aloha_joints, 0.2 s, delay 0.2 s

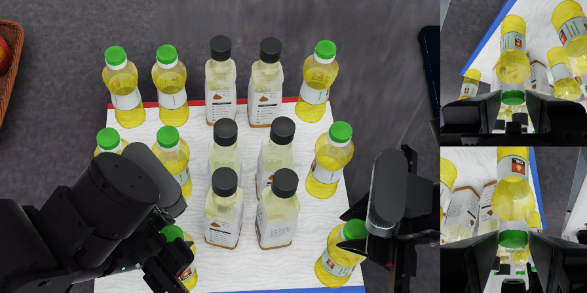R joints 17 68 61 -60 -30 -52, 220 -145 191, 14 59 -80, -97 23 0, 33. L joints -50 71 59 -40 -2 -1, 214 53 190, 39 -46 -80, 76 64 0, 33. Camera -2 2 760, 51 0 -86, 1 -100 0
[-0.867, 1.235, 1.025, -0.702, -0.029, -0.009, 0.38, 0.297, 1.187, 1.064, -1.041, -0.526, -0.910, 0.38]

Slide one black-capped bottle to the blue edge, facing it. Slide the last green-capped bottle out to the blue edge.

[-0.828, 1.231, 1.153, -0.830, 0.009, 0.041, 0.57, 0.327, 1.203, 1.195, -1.105, -0.500, -0.827, 0.56]
